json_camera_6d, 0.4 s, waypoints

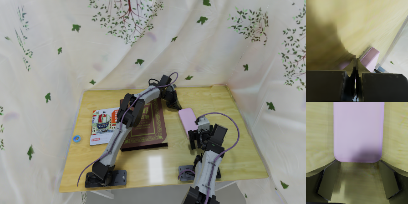R 246 202 922, -17 -17 97, 96 -24 12, 80. L 173 39 1055, 77 40 50, 64 -45 -62, 0. Camera 908, -3 -56 -83
{"right": {"position": [0.246, 0.202, 0.922], "rotation": [-0.216, -0.955, -0.202, 0.962, -0.244, 0.123], "gripper": 0.080}, "left": {"position": [0.173, 0.039, 1.055], "rotation": [0.023, -0.801, 0.599, 0.639, -0.449, -0.625], "gripper": 0.000}}

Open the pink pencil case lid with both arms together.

{"right": {"position": [0.245, 0.200, 0.924], "rotation": [-0.210, -0.958, -0.196, 0.963, -0.237, 0.125], "gripper": 0.080}, "left": {"position": [0.177, 0.047, 1.049], "rotation": [0.021, -0.808, 0.589, 0.630, -0.447, -0.635], "gripper": 0.000}}
